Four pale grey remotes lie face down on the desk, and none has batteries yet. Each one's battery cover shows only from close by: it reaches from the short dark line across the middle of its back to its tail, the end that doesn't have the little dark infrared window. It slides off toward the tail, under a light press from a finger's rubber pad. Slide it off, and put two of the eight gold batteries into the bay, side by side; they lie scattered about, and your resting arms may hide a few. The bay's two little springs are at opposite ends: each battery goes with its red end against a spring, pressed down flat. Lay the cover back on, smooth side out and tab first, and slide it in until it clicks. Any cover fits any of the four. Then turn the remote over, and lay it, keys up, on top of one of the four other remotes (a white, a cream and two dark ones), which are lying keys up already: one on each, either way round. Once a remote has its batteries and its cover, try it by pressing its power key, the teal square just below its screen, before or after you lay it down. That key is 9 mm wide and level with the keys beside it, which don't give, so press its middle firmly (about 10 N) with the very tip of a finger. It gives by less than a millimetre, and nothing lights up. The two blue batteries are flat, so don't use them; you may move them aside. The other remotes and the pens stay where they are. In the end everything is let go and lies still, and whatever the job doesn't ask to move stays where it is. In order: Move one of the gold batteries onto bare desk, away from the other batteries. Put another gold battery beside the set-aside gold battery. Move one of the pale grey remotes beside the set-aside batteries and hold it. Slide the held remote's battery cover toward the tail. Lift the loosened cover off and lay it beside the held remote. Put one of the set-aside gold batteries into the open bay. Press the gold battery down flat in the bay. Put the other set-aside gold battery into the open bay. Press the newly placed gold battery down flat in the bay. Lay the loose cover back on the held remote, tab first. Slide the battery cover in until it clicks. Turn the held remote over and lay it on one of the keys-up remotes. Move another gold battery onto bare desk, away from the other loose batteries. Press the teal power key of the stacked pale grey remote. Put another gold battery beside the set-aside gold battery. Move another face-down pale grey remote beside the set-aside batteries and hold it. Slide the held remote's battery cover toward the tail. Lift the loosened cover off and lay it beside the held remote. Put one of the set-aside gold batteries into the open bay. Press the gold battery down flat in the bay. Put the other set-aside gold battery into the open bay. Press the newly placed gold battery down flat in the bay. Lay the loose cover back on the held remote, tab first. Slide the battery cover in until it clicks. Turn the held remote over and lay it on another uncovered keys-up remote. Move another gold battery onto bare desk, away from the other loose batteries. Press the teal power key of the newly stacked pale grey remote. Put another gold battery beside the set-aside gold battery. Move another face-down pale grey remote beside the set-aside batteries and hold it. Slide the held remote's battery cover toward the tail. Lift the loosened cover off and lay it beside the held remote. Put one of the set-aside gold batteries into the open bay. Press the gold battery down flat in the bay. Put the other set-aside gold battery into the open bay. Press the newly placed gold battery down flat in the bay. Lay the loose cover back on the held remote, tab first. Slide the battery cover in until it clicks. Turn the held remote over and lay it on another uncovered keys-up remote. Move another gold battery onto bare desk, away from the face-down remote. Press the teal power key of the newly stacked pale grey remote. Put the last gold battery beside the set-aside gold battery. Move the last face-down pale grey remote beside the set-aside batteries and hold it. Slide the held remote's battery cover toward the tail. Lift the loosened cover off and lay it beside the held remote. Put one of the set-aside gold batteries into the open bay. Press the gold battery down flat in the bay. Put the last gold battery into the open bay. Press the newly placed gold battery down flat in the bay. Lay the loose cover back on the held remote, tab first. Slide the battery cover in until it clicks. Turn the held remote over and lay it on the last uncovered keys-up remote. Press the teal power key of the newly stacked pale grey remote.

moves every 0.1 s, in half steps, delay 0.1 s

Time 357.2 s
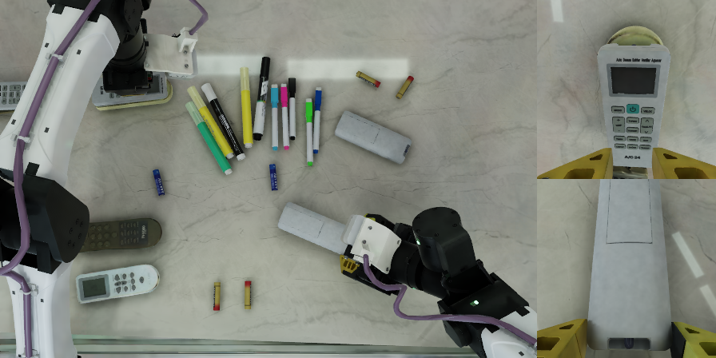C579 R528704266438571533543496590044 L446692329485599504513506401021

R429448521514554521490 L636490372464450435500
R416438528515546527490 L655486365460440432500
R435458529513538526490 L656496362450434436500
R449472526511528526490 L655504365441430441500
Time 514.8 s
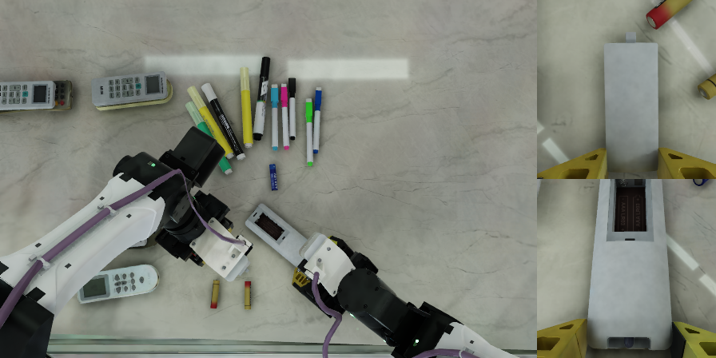C579 R514710261442567547563500577044 L478708266528593474439497421025

L501516504
L501516504506502498500
L501516502
L498514501
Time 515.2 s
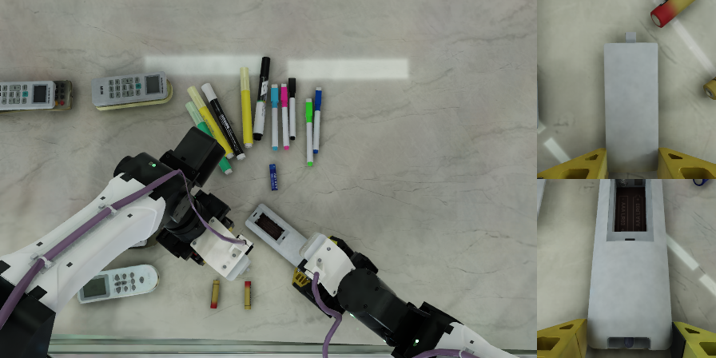C579 R514710261442567547563500577044 L478709266528593475439498421025

L499508502
L501504502
hold
hold
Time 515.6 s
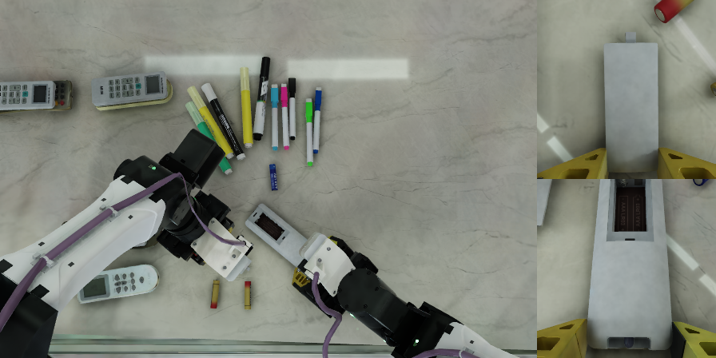C579 R514710261442567547563500577044 L478710266529593476439499421025

hold
hold
hold
L499500498498502501514
L499500498498502501510
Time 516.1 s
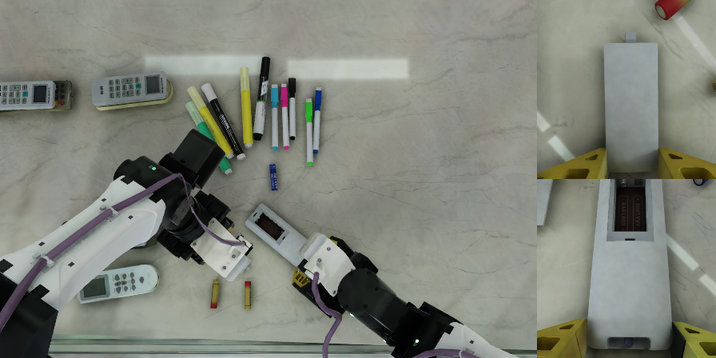C579 R514710261442567547563500577044 L478711266529593477438499421028

hold
hold
hold
hold
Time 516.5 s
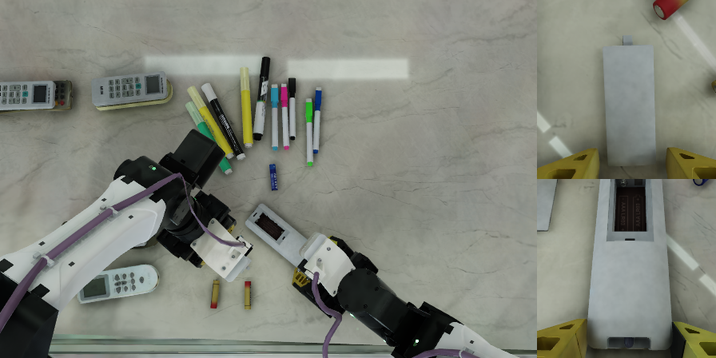C579 R514710261442567547563500577044 L478711266529593477438500422036

hold
L503470505501500498500
L507442513505498497500
L497440497502490501500
L487444481502480508500
L486448485511452512500
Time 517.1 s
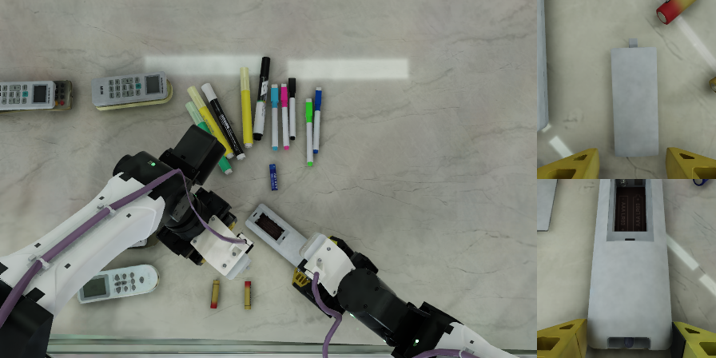C579 R514710261442567547563500577044 L479708267528593477438499422036

L490454494519430516500
L494464491520406522500
L500470500523390523500
L501464496515376525500
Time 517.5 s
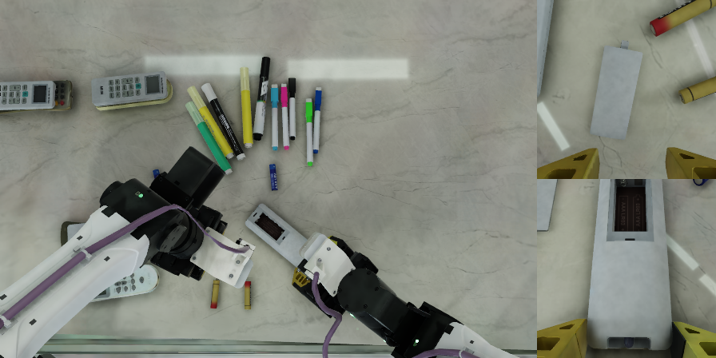C579 R514710261442567547563500577044 L476702262522597489462498407036

L500456492510368524500
L495468481499362529500
L490476468490360534500
L492476469488356534500
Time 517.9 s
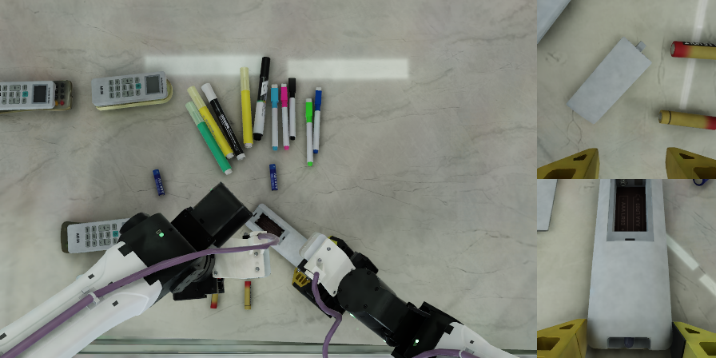C579 R514710261442567547563500577044 L477700258509600498517496401036

L490482470486354535500
L495482472485352531500
L504478474483354523500
L505484480486372518500
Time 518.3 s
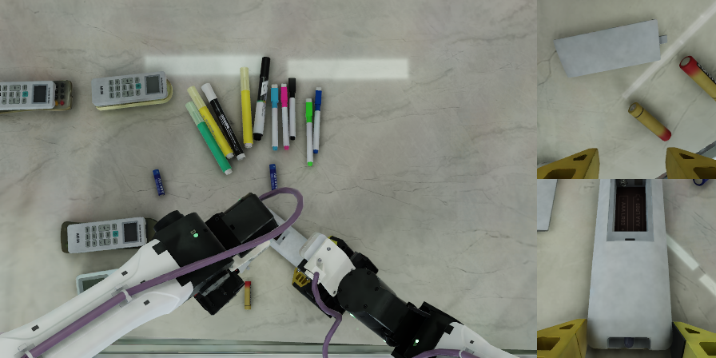C579 R514710261442567547563500577044 L477699253496599490574497433036

L505490480487390514500
L502508483489420507500
L502522485492444502500
L501520489496464499500
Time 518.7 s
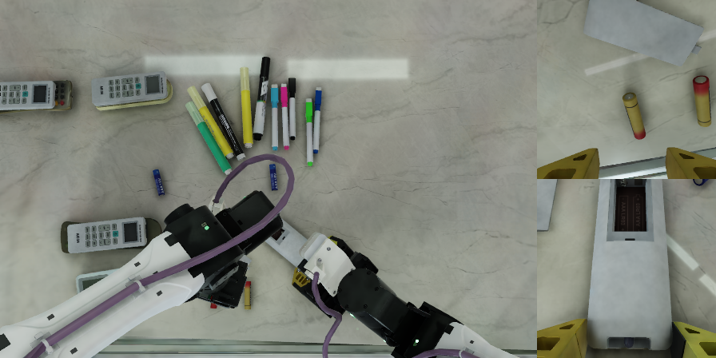C579 R514710261442567547563500577044 L478700250494598482596501473036

L503520495498476499500
L509510504503484495500
L510504508503488495500
L508502506503490495500
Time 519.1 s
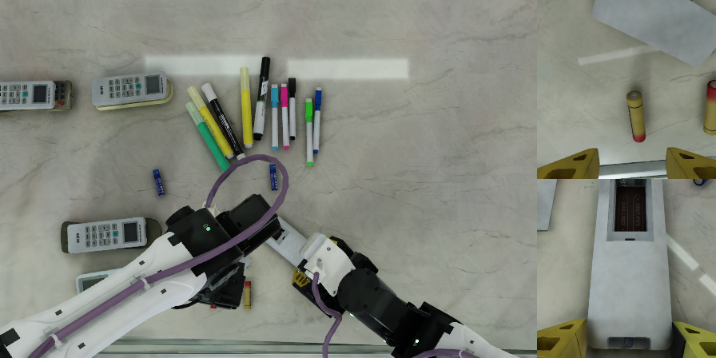C579 R514710261442567547563500577044 L477702249494598479598502481036

L507502504503490495500
L508502506503490495500
L508500506503490495500
L505500505503492495500
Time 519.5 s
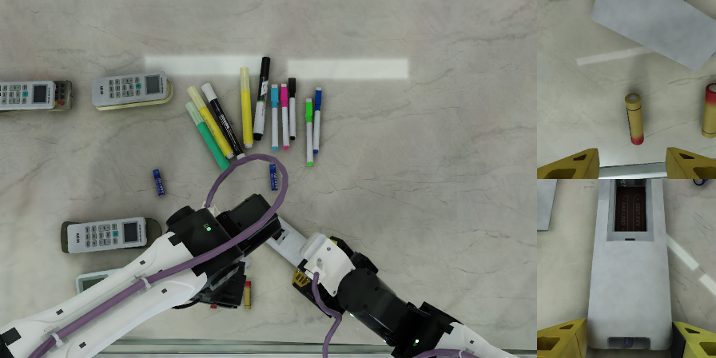C579 R514710261442567547563500577044 L477703249494598480599502483036

L503500503501494496500
hold
L502496501
L502494501
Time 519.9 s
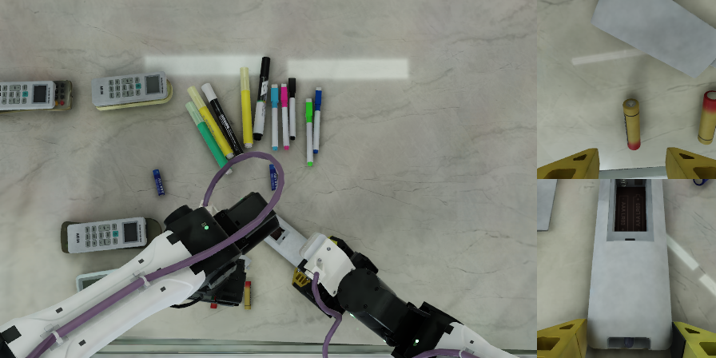C579 R514710261442567547563500577044 L478703250496598480599501486036

L500494500
L500494500
L500494500
L500496500
hold
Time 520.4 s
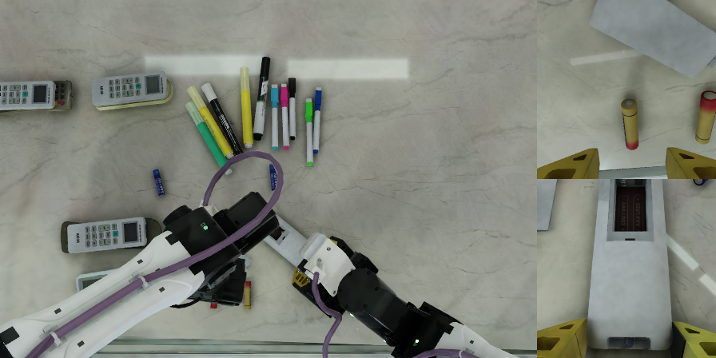C579 R514710261442567547563500577044 L478703250497598480599500486036

hold
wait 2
L500506500502498499491
L502514501502494499491
L503526503503492497495
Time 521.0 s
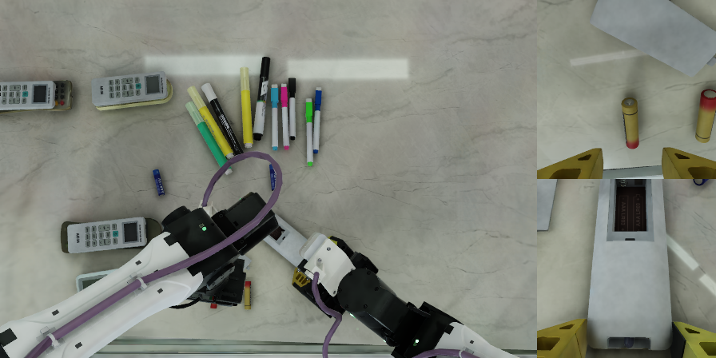C579 R514710261442567547563500577044 L478703249497598480599500487029

L506538507503490497500
L503540503502490499500
L503538503500492500500
L503532503
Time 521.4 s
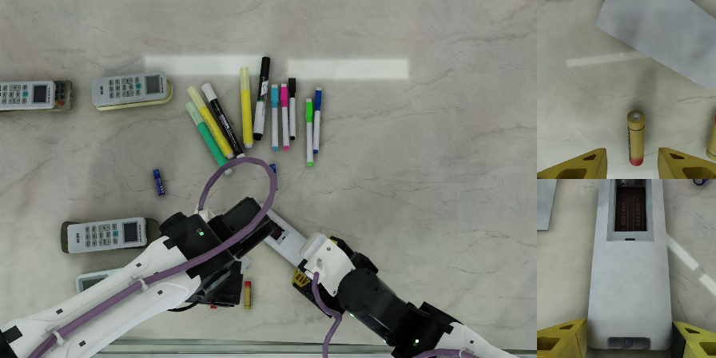C579 R514710261442567547563500577044 L477707249498598481599500489027

L503530503
L503524503
L501522502
L500520500
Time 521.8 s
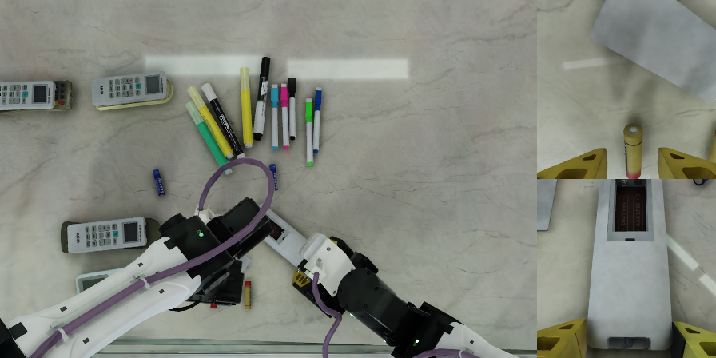C579 R514710261442567547563500577044 L478709249500598482600499491027

L498518499497498505500
L498518499497498505500
L498518499497498505500
L498514499
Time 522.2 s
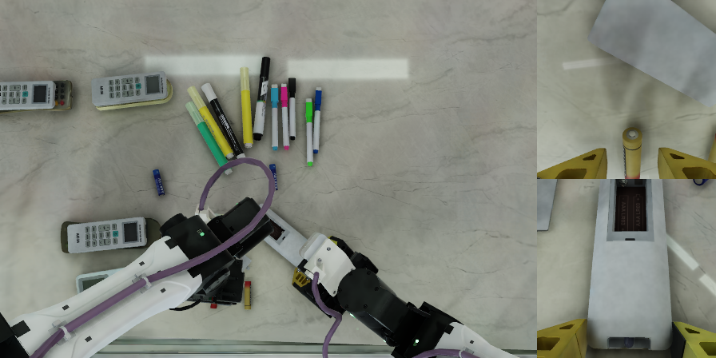C579 R514710261442567547563500577044 L478710249500598482600499491027

L500508500
hold
hold
hold
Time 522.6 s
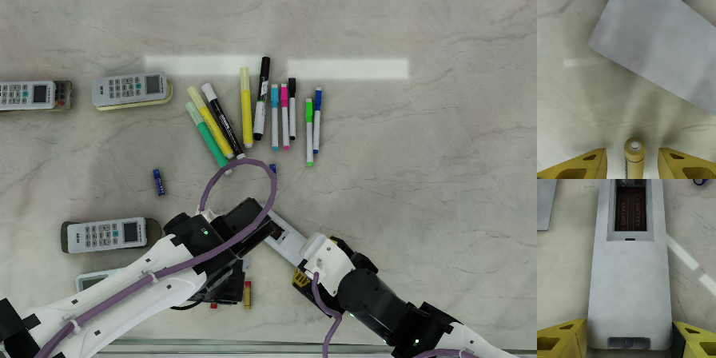C579 R514710261442567547563500577044 L478711249499598481600500492027

hold
L500500500500502500481
L500500500500502500481
L500500500500502500492
hold
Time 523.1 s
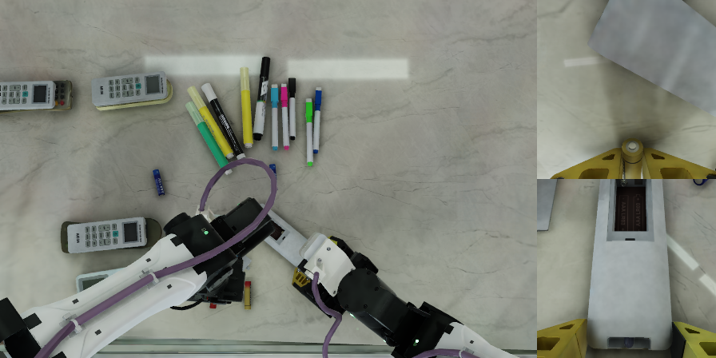C579 R514710261442567547563500577044 L477711249498598481600500492010

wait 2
L503472505502500499500
L508446508503500497500
L516426523510484497500
L522414536514470498500
L531420562522436507500
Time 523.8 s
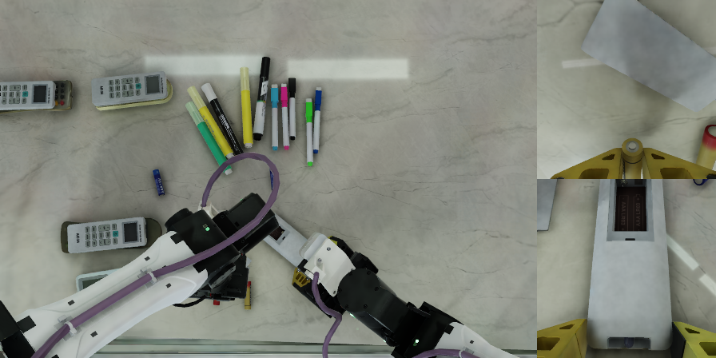C579 R514710261442567547563500577044 L480707251500598482600499495010

L536434584527408518500
L543446601531388523500
L543460602530376527500
L538474583523388525500
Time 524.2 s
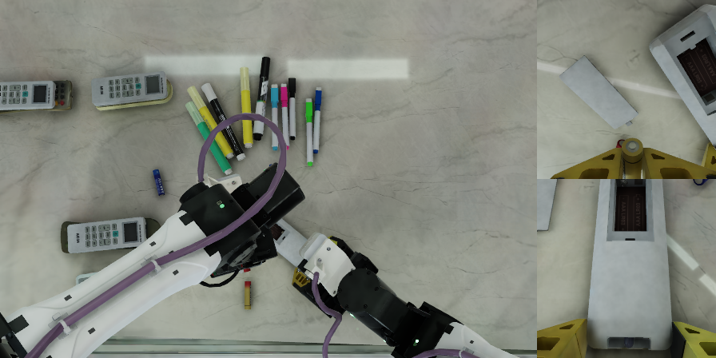C579 R514710261442567547563500577044 L490698265503600496594498534009

L532480568520400520500
L525492547516430512500
L517502535514452507500
L495514512509472510500
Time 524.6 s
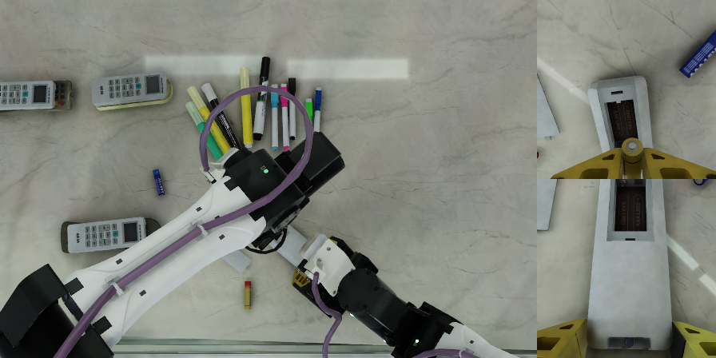C579 R514710261442567547563500577044 L498697277498600504570498572009

L481522497504484514500
L483516496503492512500
L484512496503496510500
L489506499504496507500
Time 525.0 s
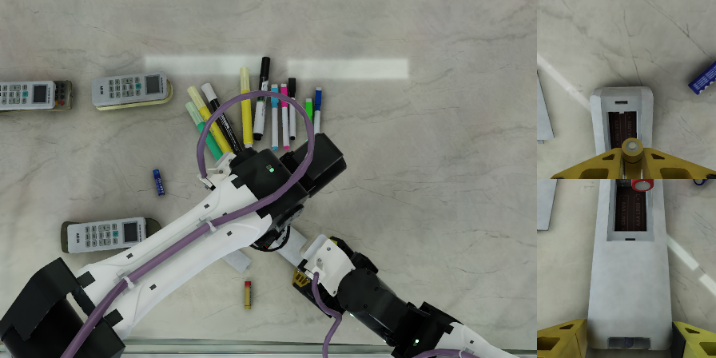C579 R514710261442567547563500577044 L497699277495600504564500577009

L492504500504498507500
L492504502506498507500
L492502502506498507500
L494502502503500505500
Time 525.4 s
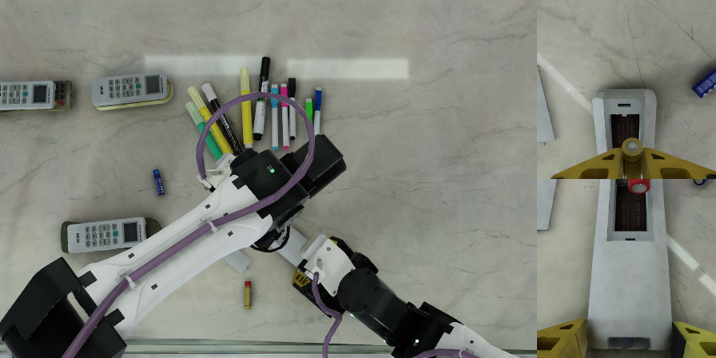C579 R514710261442567547563500577044 L497700277494600504563501578010

L494502502
L496502501
hold
hold
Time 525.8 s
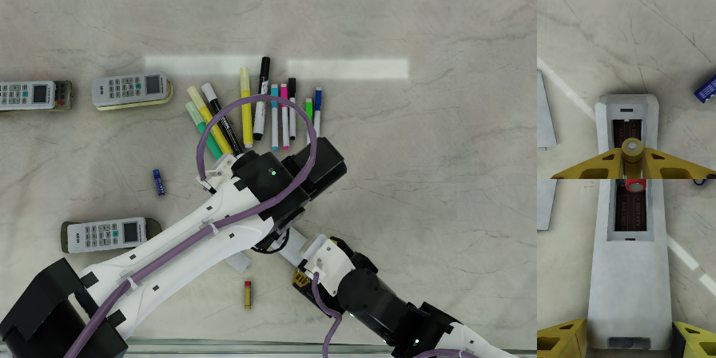C579 R514710261442567547563500577044 L496700277492600505563501578010

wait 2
L502504499
L502506499
L504514499
L506518500
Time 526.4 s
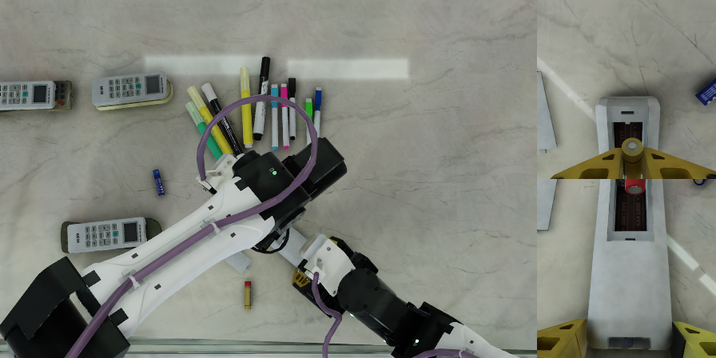C579 R514710261442567547563500577044 L496701277491599505563502578010

L508524500
L509524502
L509522502
L509518504
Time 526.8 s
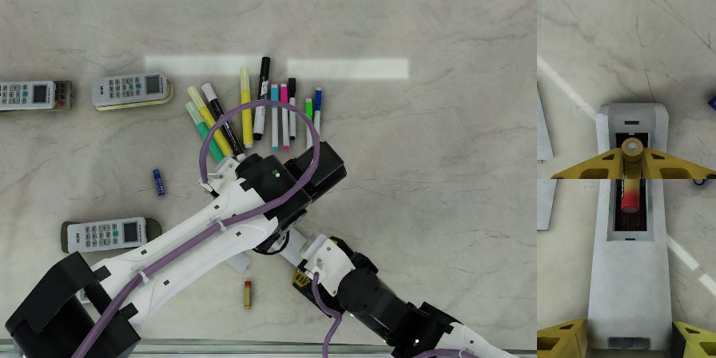C579 R514710261442567547563500577044 L496704276490599504563503578010

L509512504
L509508504
L507504504
L507502502
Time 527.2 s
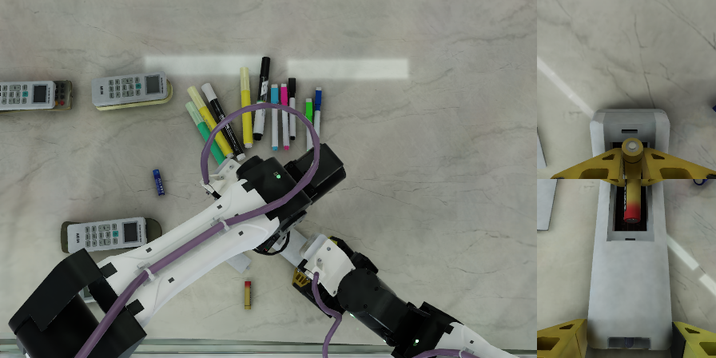C579 R514710261442567547563500577044 L496706277490599505563502578010

L506502500
L504500501
L504500501
L504500501
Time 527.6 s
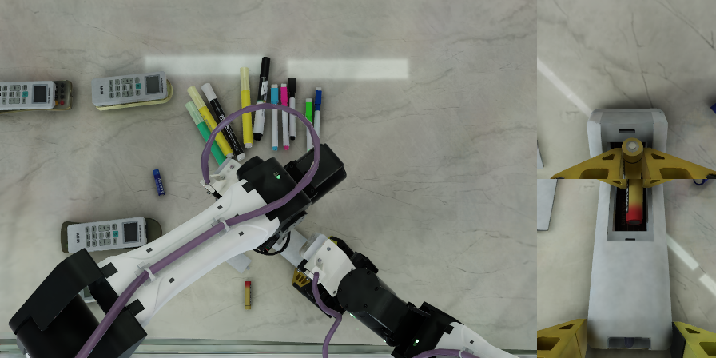C579 R514710261442567547563500577044 L496707277491599505563502578010

hold
hold
hold
hold
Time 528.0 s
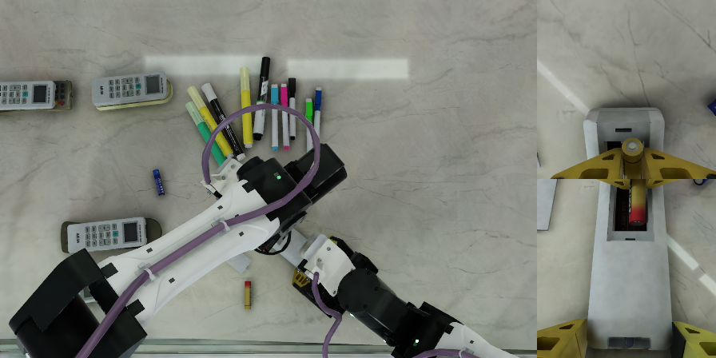C579 R514710261442567547563500577044 L497707277492599506563501578010

L500500500500500500508
L500500500500500500508
L500500500500500500506
L503500503
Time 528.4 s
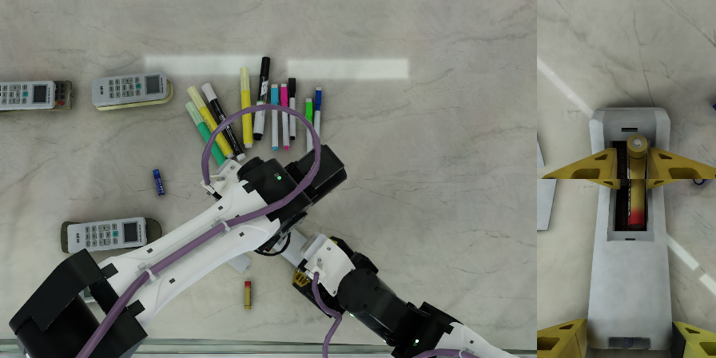C579 R514710261442567547563500577044 L496707276491599505563502577016

L503500503
L503500503
L506470507503500495500
L508438508506500492500
L506424509506500492500
L504412507506502492500
L486422495499520498500
L464440482493540504500
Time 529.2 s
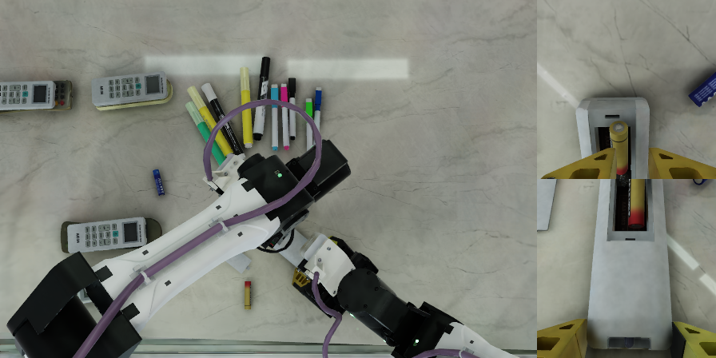C579 R514710261442567547563500577044 L498703278494600507563498577017

L469452493494574502500
L478458504499602496500
L477464508497626497500
L481464513494638493500
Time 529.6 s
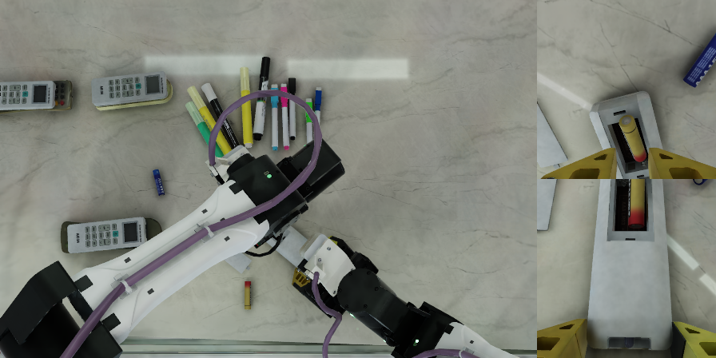C579 R514710261442567547563500577044 L496700278495600507585501553017

L487454514494648493500
L487444512493654496500
L489462505489646497500
L488482501485636500500
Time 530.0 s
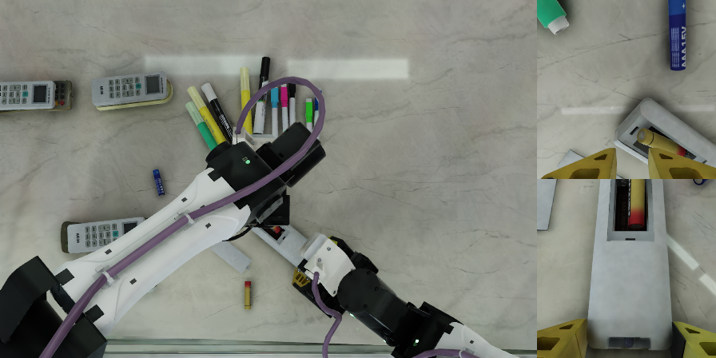C579 R514710261442567547563500577044 L493699280498600505600503499017

L492502494485608500500
L495520489488582501500
L498524486489552499500
L501520487491532498500
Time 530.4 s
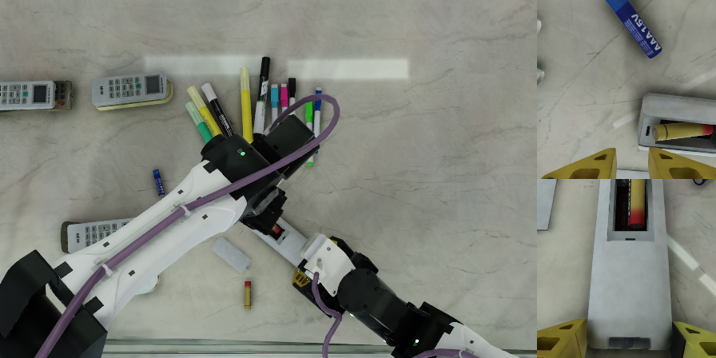C579 R514710261442567547563500577044 L491701281498600503583503445017

L504510491493520496500
L507502494495514495500
L507500494495510495500
L504500493495508495500
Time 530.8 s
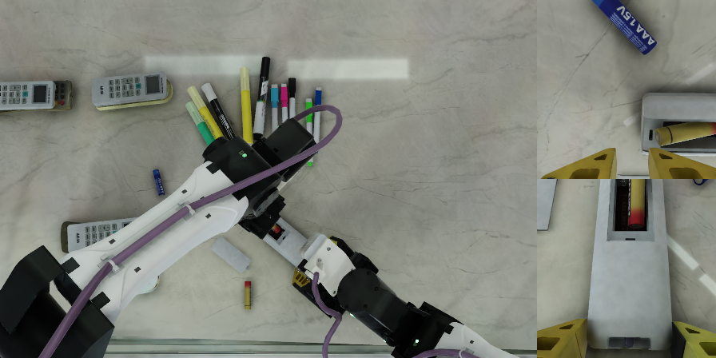C579 R514710261442567547563500577044 L491703280497600502579503438017

L504500493495506495500
L504500493495506495500
L504498493495506495500
L503498495495504497500
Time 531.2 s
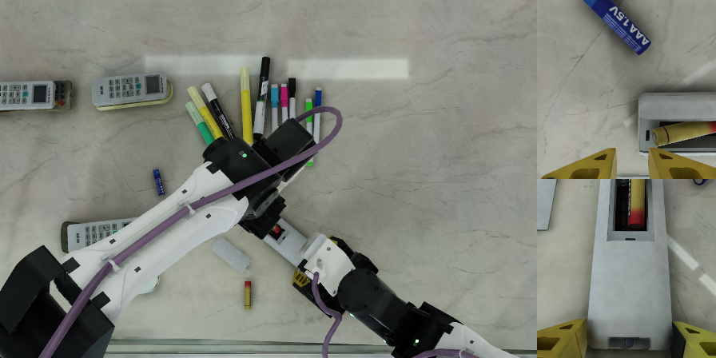C579 R514710261442567547563500577044 L492703280498600501577502437017

hold
hold
hold
L496498501
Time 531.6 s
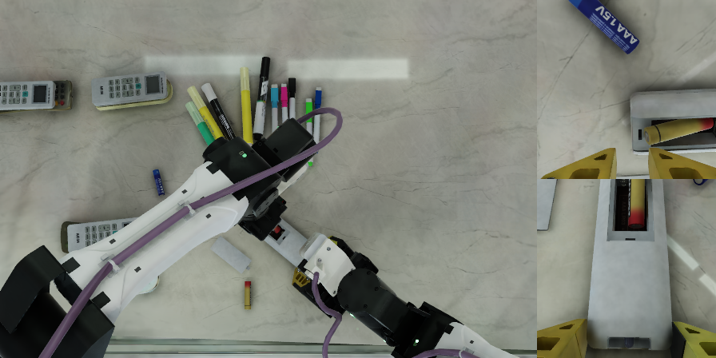C579 R514710261442567547563500577044 L492703279500600499576500435017

L496498501
L496498501
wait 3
L498502499501498502484
L499504498500498500484
L499512498
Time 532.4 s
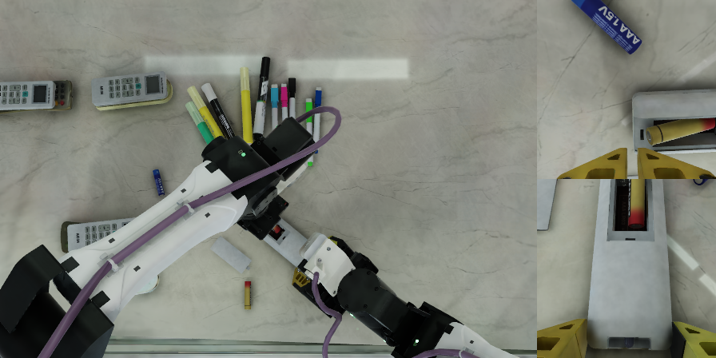C579 R514710261442567547563500577044 L492703280500600499576500435002

L501520498
L501524498
L503530497501496502500
L508526498
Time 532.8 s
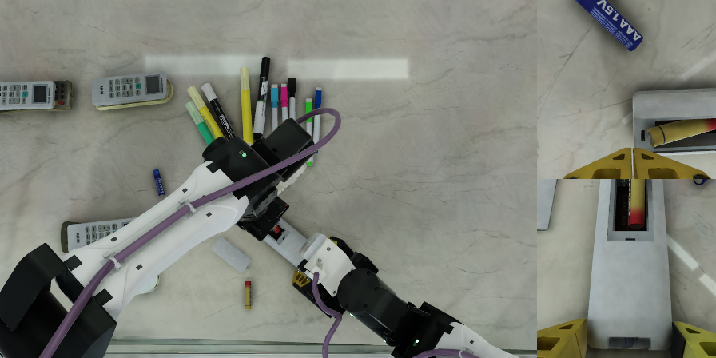C579 R514710261442567547563500577044 L492704279499600498576500435000

L512524497
L516522492503496495500
L521524486503496495500
L529524478500496492500
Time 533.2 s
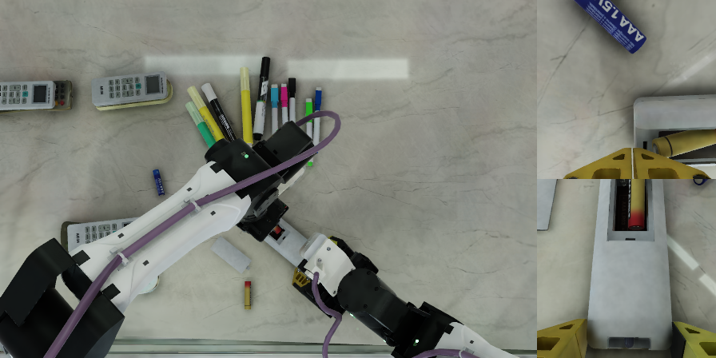C579 R514710261442567547563500577044 L491707279498600498577500436000

L539526469497496490500
L542528462495498489500
L545530457495498487500
L541530458493500487500
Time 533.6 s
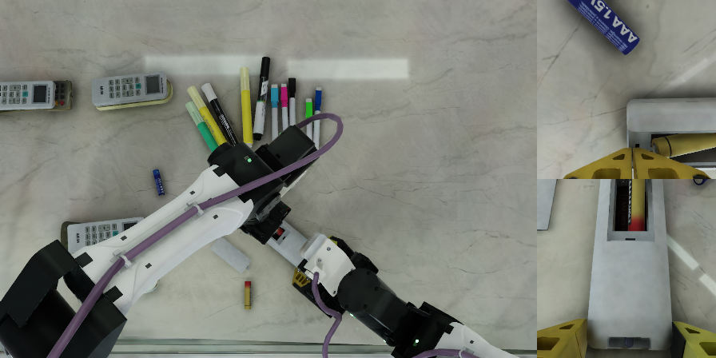C579 R514710261442567547563500577044 L492707278498600498578500437000

L539530459491500488500
L536530462491502488500
L532530465491502490500
L532530465491502490500
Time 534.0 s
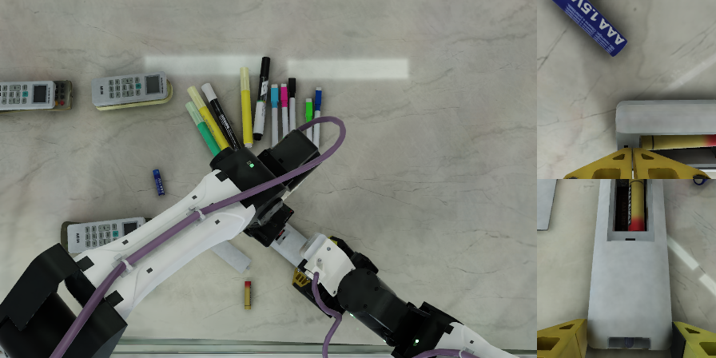C579 R514710261442567547563500577044 L493707277499600499578500438000

L530530465491502490500
L530530465491502490500
L530530465491502490500
L530530465491502490500
L530530465491502490500
L519522468490502494500
L506514474492502500500
L501490479493502504500
L498468486495502505500
L510454489499502502500
L524444496504502499500
L521456494
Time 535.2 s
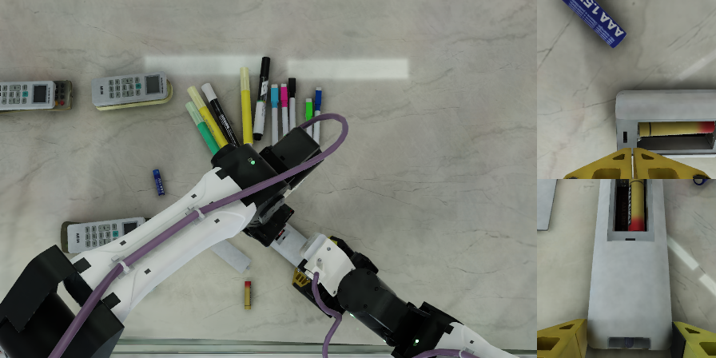C579 R514710261442567547563500577044 L494704277499600498578500438000

L513470493
L504480493
L503482495
L505482497
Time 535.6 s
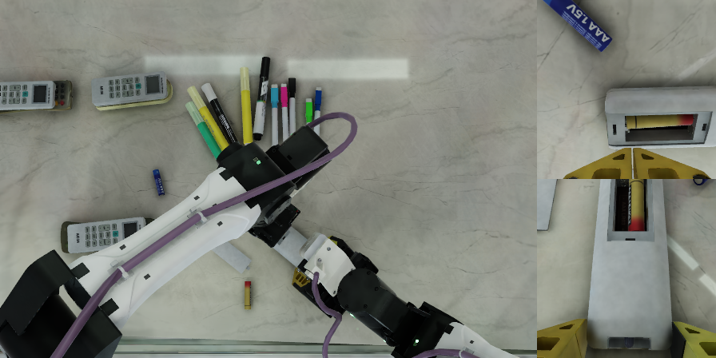C579 R514710261442567547563500577044 L495702277499600498577500437000

L508482498
L508482498
L506484500
L502488499
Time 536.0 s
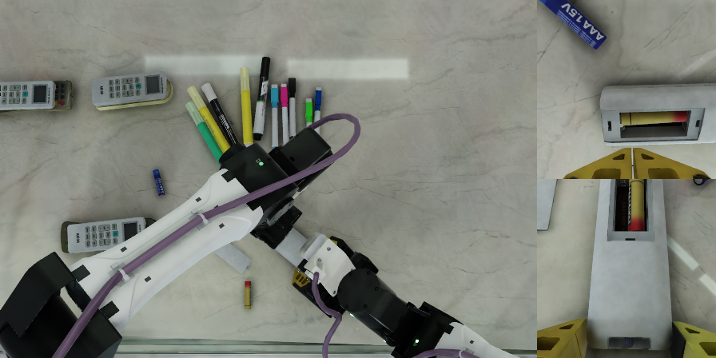C579 R514710261442567547563500577044 L496701276499600498577500436000

L501490502
L501490502
L501490504
L501494502
